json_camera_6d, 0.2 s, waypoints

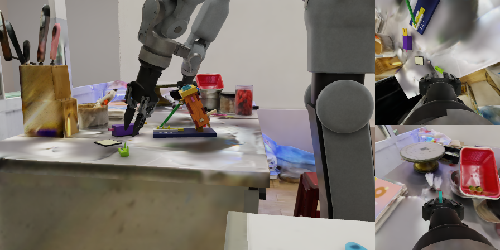R -13 -117 1680, -11 63 77, 99 -3 16, 13. L -143 11 889, -34 88 34, 65 48 -59, 34. Camera 236, 0 -98 -18
{"right": {"position": [-0.013, -0.117, 1.680], "rotation": [-0.126, -0.773, 0.621, 0.986, -0.028, 0.164], "gripper": 0.013}, "left": {"position": [-0.143, 0.011, 0.889], "rotation": [0.680, -0.023, 0.733, 0.650, 0.482, -0.587], "gripper": 0.034}}

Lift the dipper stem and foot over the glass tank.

{"right": {"position": [-0.013, -0.117, 1.679], "rotation": [-0.125, -0.774, 0.621, 0.986, -0.028, 0.164], "gripper": 0.000}, "left": {"position": [-0.141, 0.013, 0.882], "rotation": [0.601, -0.146, 0.785, 0.719, 0.526, -0.453], "gripper": 0.034}}
